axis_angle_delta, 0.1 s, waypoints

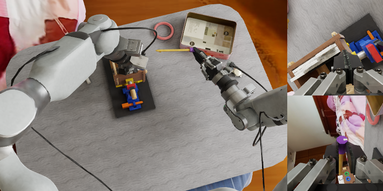R 584 -256 167, 93 36 -7, -14 17 -97, 15. L 553 -29 191, 1 -27 -96, -86 48 -14, 0. Camera 106 63 1254, 31 -9 -95, -26 -97 0

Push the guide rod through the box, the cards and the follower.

right position: 0.6 0.9 0.1; rotation: -0.59 -0.58 0.57 5.3; gripper: 0.0
left position: -0.2 0.2 -0.3; rotation: 0.96 0.28 0.07 0.6
